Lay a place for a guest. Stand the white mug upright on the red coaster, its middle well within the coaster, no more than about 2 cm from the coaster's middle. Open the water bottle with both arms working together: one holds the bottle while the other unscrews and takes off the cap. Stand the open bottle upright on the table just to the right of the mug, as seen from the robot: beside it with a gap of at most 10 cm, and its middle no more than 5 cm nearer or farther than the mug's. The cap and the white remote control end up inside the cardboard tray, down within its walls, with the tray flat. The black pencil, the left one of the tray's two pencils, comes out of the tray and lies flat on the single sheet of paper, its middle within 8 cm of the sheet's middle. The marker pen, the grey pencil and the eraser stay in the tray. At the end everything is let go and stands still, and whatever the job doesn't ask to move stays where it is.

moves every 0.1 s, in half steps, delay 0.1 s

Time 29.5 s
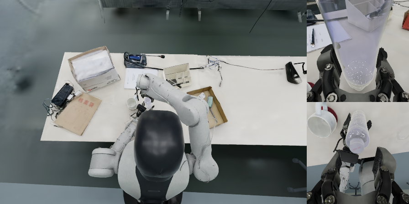C571 R493758344501600501598499480062e546662297 L496797350552505586586500448062e426766230

R498538500e482512503
R500532498e482510499
R504524500
R502512500500498500460
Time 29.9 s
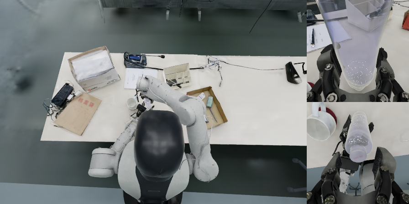C571 R493764344500600501598500480062e544664297 L496797350552505586586500448062e426766230

R500504498498498500460
R500500500500500500460
R500500500500500500468
R500500500500500500468
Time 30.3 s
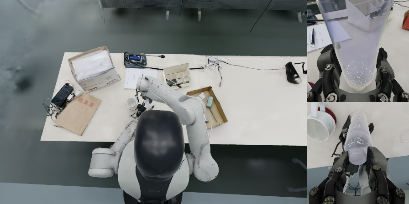C571 R493765344500600500598500481032e544665298 L496797350551505586586500449062e426766230

R500500500500500500468
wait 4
R500500500500486500490
R500500500500472500490
R500500500500452500490
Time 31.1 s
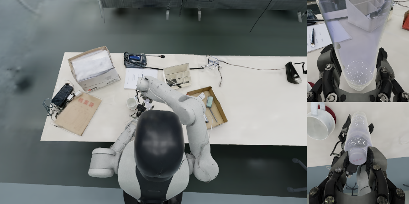C571 R493765344500600500600500491032e544664297 L496797350551505586586500449062e426766230

R500500500500438498490
R500498500500424498490
R500498500500414500490e525514517
R500498500500408500490e535518524
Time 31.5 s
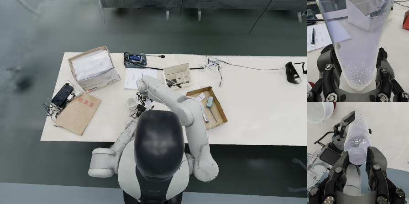C571 R493765344502600501589498545032e544665297 L496797350551505586586500449062e426766230

R498498498498408502490
R498496498500410502490
R498494500500412500490e523512513
R498492500500416500490e529518519
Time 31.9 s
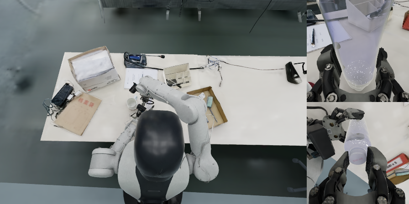C571 R493765344501600501548499588032e547667300 L496797350551505586586500449062e426766230

R496492498498420502490
R496490498498438502490
R498492498500458502490
R498494498500480502490e514508507
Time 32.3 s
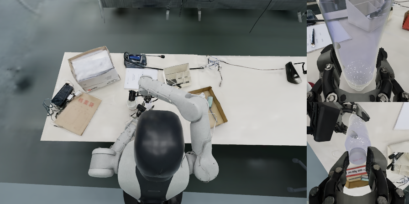C571 R493763344500600501496499600032e551669302 L496797350551505586586500449062e426766230

R498496498e510510508
R496500498
hold
hold
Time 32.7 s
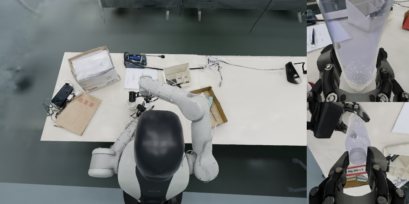C571 R493763344500600501494499600032e553669303 L496797350551505586586500449062e426766230

R498498498
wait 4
R498494498
R498488498
R504476498
R516468499
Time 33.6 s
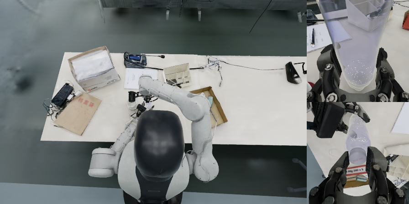C571 R492760343499600500493500600032e555668302 L496797350551505586586500448062e426766230

R548468502
R572474499e570480497
R604488495e600486495 L498500502500498500524
R620502488500498500490 L498500502500498500524
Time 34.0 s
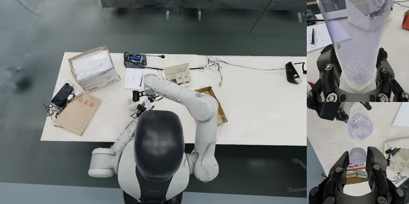C571 R505755343499600501493499600032e566664301 L496797350551505586586500449064e426766230

R630516488 L498500500500500500520
R632524488
R631532486498500500490e619526478 L494498494
R631538486e621540474 L491498488
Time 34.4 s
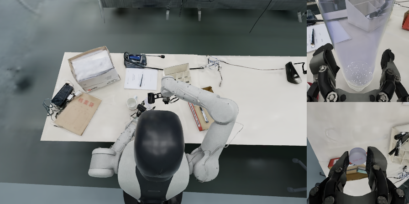C571 R530759341499600501491499600032e588665296 L496796350552505586586500448084e425766229

R629544484498500502490 L483496473
R627544482 L474494461
R627542482498500500490 L468492449
R627540484e595558443 L465490444
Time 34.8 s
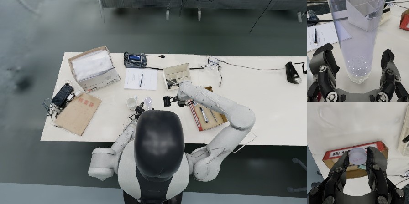C571 R556768338498600501489499599032e609673288 L492794343552504586586500448084e421763224

R627540484498500500490e591566438 L467492446
R625544484 L470494451
R623544484498500502490 L478496467
R625544484 L485498477
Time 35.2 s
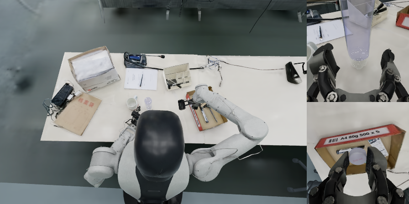C571 R581775336498600501486499599032e624682277 L487792334552505585586500448084e416759217

R627544484 L491500488
R627544484498502502490 L496502494
R629540486e495452480 L496502498
R632542488e501484484 L496502500
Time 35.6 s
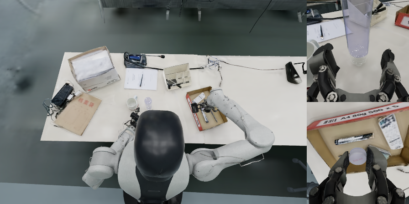C571 R604784334495600500485499599032e629684269 L486791333552505586586500448084e415758215

R601562487498500498490 L496504500
R572576489 L498504498
R537596488
R520604491e477522557
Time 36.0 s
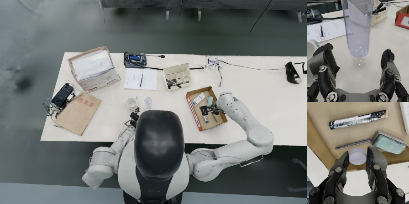C571 R619798333495600501486498599032e628686271 L486792332552505586586500448084e415758215

R508598490e471520561
R511586485
R507564488
R504546492
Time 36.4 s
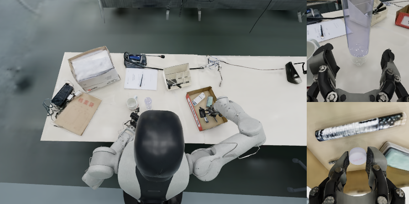C571 R620814332495600500485500599032e625691279 L486792332551505586586500448084e415758215

R504528498
R504518496
R504508498500500498514
R502502498500500498512e492492510
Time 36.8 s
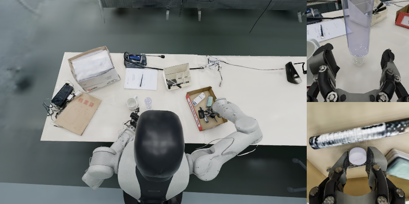C571 R620818332495600499486500599032e624694281 L486792332551505586586500448084e415758215

R504500500500500498511e490490510
R504500498
R504490498
R504480498
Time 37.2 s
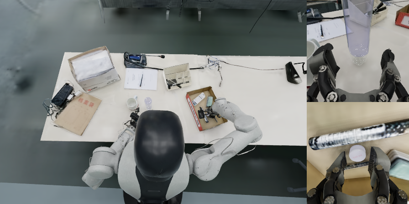C571 R620817332496600499486500599043e623692282 L486792332551505586586500449084e415758215

R502458500
R502442500
R502422504
R502412504e501438472
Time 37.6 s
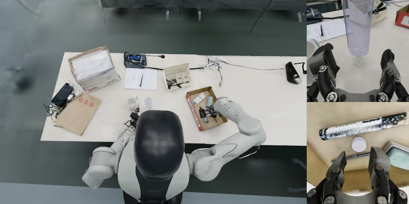C571 R620809331496600498485501599043e624687278 L486792332551505586586500449084e415758215

R502418506e491436478
R502424502
R502448500
R502464502
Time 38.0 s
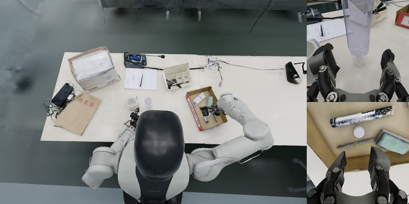C571 R620792332496600499485500599043e624677274 L486792332551505586586500449084e415758215

R502484500e479468511
R502494500e479474515
R506498496
R504500496
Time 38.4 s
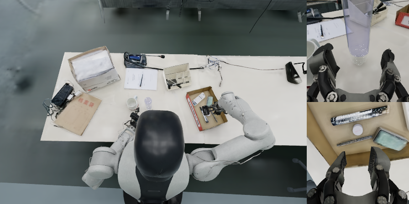C571 R620791332496600499485500599043e622674274 L486792332551505586586500449084e415758215

hold
hold
hold
hold
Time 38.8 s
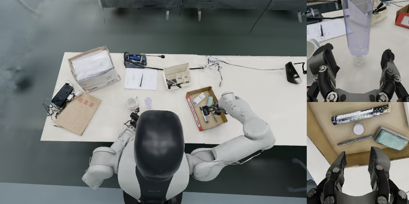C571 R620791332496600499485500599043e622674274 L486792332551505586586500449084e415758215

hold
hold
hold
hold
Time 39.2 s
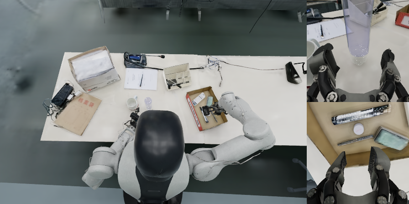C571 R620791332496600499486500599043e622673274 L486792332551505586586500449084e415758215

hold
hold
hold
hold
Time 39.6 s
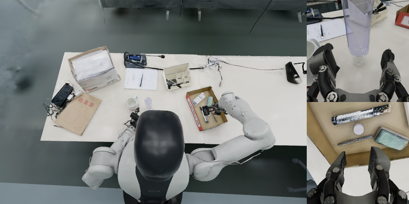C571 R620791332496600499486500599043e622673274 L486792332551505586586500449084e415758215

hold
hold
hold
hold
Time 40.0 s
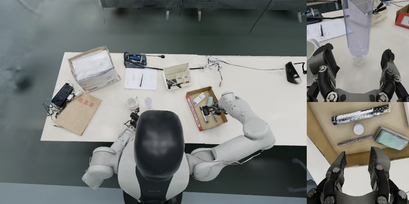C571 R620791332496600499486500599043e622673274 L486792332551505586586500449084e415758215

done
